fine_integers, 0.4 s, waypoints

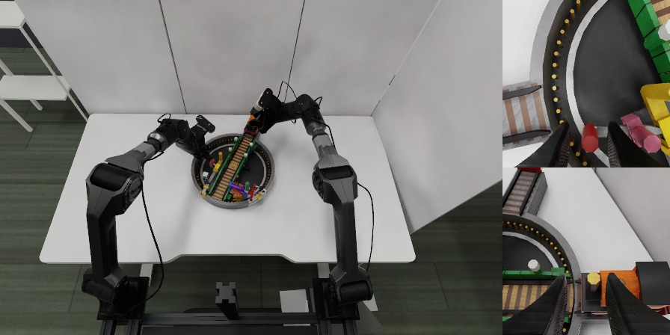R 561 -63 141, 29 70 -65, 92 -38 0, 28. L 459 116 71, 24 -25 -94, -69 -73 2, 27. Camera -106 -36 939, 51 -2 -86, 1 -100 3
56065,-6334,14130,-20707,-13873,-9611,2837,45928,11569,7148,27474,-10884,4883,2662

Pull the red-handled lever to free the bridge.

56066,-6335,14128,-20709,-13871,-9604,2892,45969,11566,7139,27460,-10887,4887,1300
